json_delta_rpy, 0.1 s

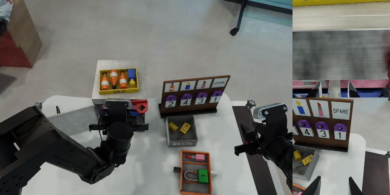R 272 -301 202, 84 18 -51, 21 -98 0, 32. L 383 49 128, 95 -5 -30, -5 -100 1, 30. Camera -28 -5 780, 57 -3 -82, -4 -100 1

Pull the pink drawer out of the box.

{"right": {"grip": 0.34}, "left": {"grip": 0.30}}
